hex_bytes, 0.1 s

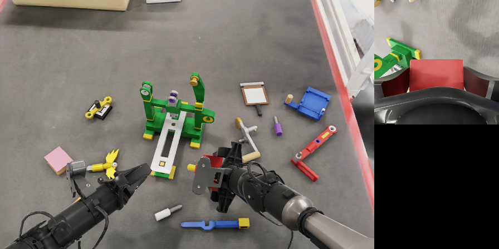R 72 711 337, -27 80 54, -16 52 -84, 76. L -94 590 273, 70 20 69, -34 94 7, 36. Camera 795, 0 83 56, 100 0 0

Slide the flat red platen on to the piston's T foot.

7B17F68098677AF8219907F67FF8027FD7E6806985
